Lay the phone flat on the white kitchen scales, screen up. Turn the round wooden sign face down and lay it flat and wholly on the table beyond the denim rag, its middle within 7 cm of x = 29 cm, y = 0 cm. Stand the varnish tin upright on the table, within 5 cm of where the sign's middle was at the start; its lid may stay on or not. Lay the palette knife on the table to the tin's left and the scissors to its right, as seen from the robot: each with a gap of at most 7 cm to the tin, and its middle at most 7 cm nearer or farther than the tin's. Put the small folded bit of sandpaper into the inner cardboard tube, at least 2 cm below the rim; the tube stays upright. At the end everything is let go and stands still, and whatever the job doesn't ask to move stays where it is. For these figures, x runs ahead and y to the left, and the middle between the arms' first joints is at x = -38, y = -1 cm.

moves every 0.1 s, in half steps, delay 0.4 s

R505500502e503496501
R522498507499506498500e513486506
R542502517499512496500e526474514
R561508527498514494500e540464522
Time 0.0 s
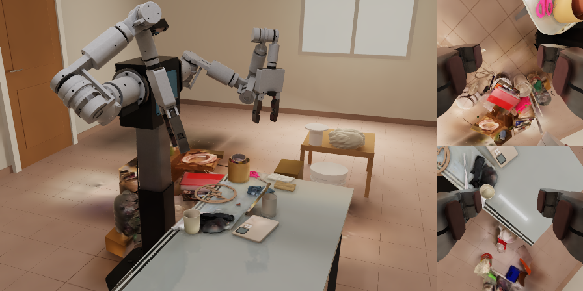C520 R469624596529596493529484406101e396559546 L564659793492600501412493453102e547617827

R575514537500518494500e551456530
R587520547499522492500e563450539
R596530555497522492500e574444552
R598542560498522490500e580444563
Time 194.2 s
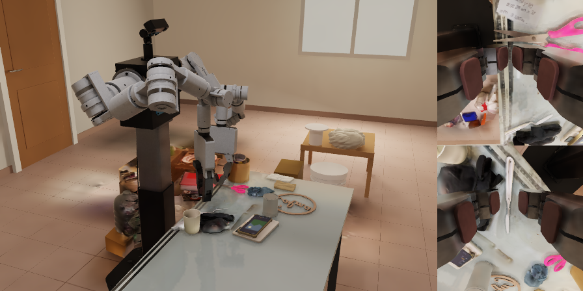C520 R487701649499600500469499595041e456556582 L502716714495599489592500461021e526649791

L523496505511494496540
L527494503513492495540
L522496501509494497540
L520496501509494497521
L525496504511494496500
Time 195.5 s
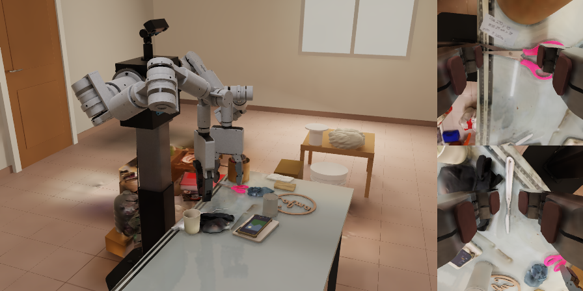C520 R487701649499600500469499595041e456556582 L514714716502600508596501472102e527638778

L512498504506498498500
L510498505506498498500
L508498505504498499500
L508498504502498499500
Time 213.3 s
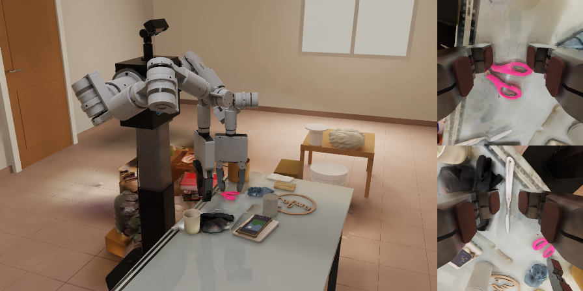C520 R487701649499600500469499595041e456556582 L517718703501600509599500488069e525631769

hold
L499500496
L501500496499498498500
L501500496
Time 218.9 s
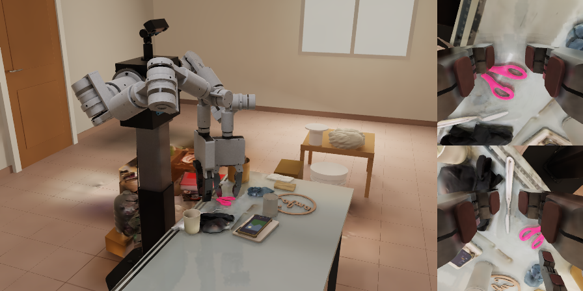C520 R487701649499600500469499595041e456556582 L512719691500600504600500506065e522628763

L500500494
L500500494500496500500
L501500497
L499500498
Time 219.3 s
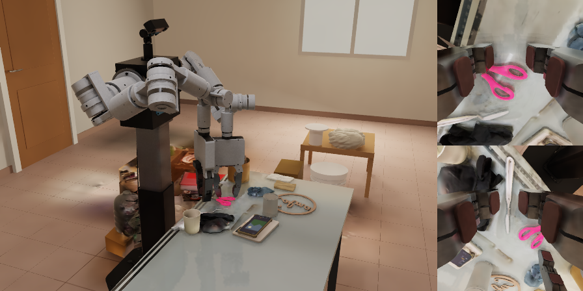C520 R487701649499600500469499595041e456556582 L512719690500600504600500507066e521628763

L499500496500496500500
L501500496
L501498496
L501498496
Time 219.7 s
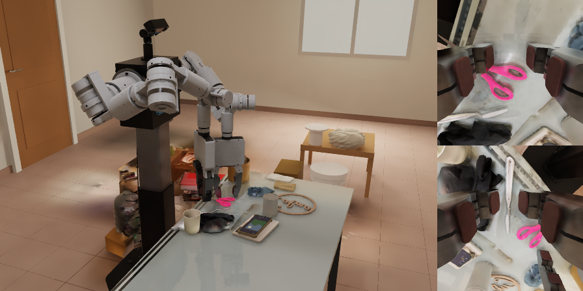C520 R487701649499600500469499595041e456556582 L512719689499600504600500509066e522626762

L501500497499496498500
L501500497
L499500496
L499500496500498500500
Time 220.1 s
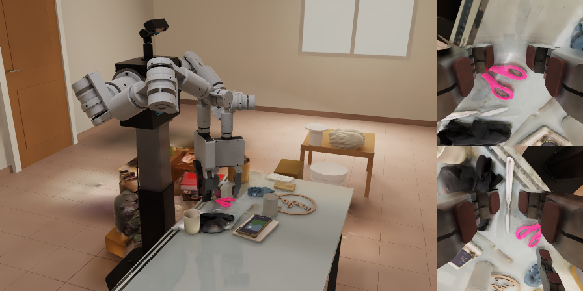C520 R487701649499600500469499595041e456556582 L511719688499600504599500510066e522624762

L501500496
L501500496500498500500
hold
hold
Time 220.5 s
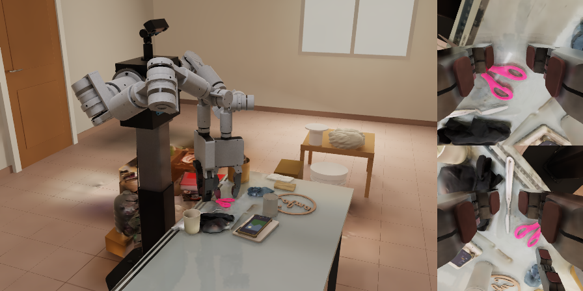C520 R487701649499600500469499595041e456556582 L511718687500600504599500512066e523622761

hold
hold
L498500501501500502500
L497502503499502504500
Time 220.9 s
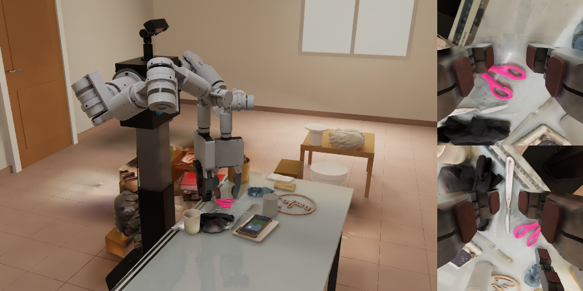C520 R487701649499600500469499595041e456556582 L511719686500600504599500513066e523620761

Le496520506
L496500501499502504500e492522501
L489502500500502506500
L492502501
L494500502499502504500
L496500501e495516504
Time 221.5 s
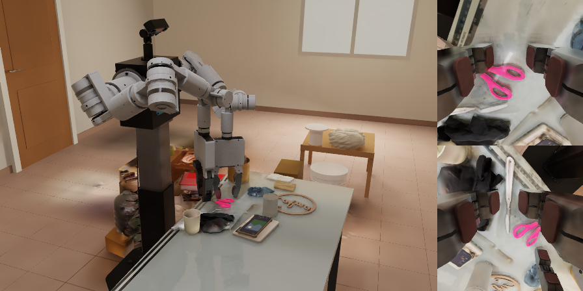C520 R487701649499600500469499595041e456556582 L511718686498600503599501512067e523621761

L496502501499502503500e494516502
L491502499499504504500
L500500500500500500500
L500500500500500500500
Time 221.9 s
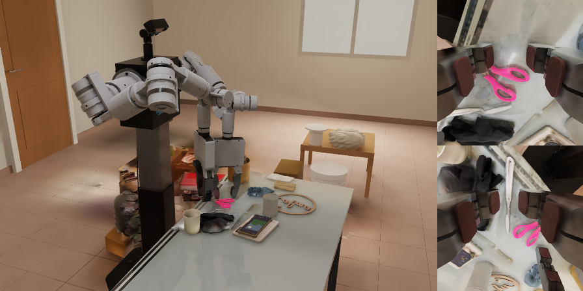C520 R487701649499600500469499595041e456556582 L510718686496600503599504511066e523623762

hold
hold
hold
hold
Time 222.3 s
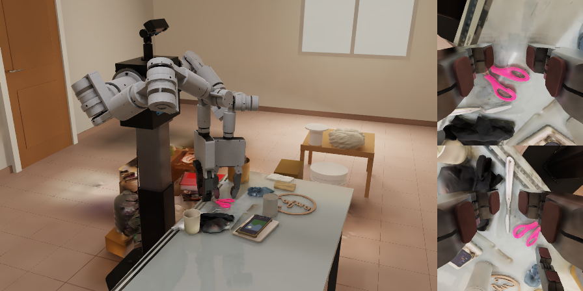C520 R487701649499600500469499595041e456556582 L510718686495600503599505510067e522624762

L497500499
L495500498501500504500
L495500498502498506500
L499500498501500504500
L497502499501500504500
L497502499503500503500
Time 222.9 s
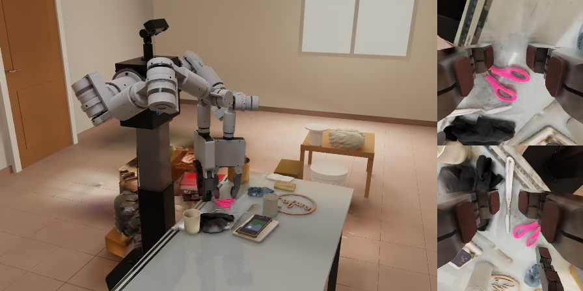C520 R487701649499600500469499595041e456556582 L509718686494600503599506510067e522624762

L500500500500500500500
L500500500
L503496503
hold
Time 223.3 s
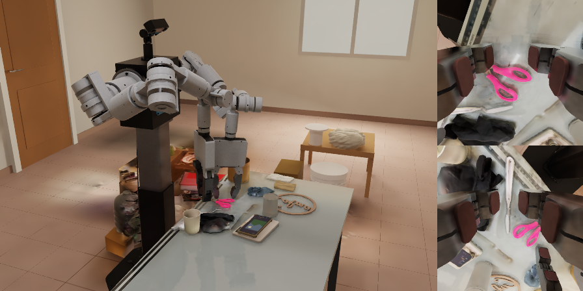C520 R487701649499600500469499595041e456556582 L509718686491599504599509511066e524620761

hold
hold
hold
hold
